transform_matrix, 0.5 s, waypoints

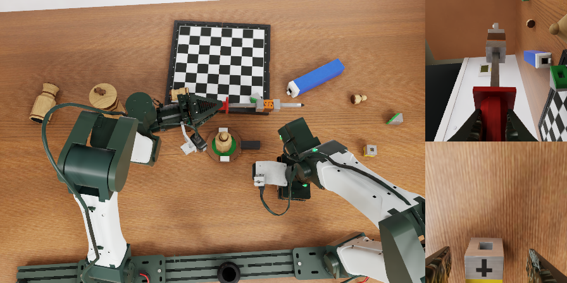R 191 -146 22, 3 18 -98, 100 -8 1, 56. L 363 8 127, 19 -98 0, 9 2 -100, 20. Camera 8 26 895, 33 0 -94, -5 -100 -1
right matrix: 0.080 0.996 0.028 0.191 0.981 -0.083 0.176 -0.146 0.178 0.014 -0.984 0.022; gripper: 0.056
left matrix: -0.977 0.093 0.190 0.363 -0.189 0.018 -0.982 0.008 -0.095 -0.995 0.000 0.127; gripper: 0.020

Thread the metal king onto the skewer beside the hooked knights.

right matrix: 0.085 0.996 0.018 0.189 0.980 -0.087 0.180 -0.145 0.181 0.002 -0.984 0.015; gripper: 0.016
left gripper: 0.000
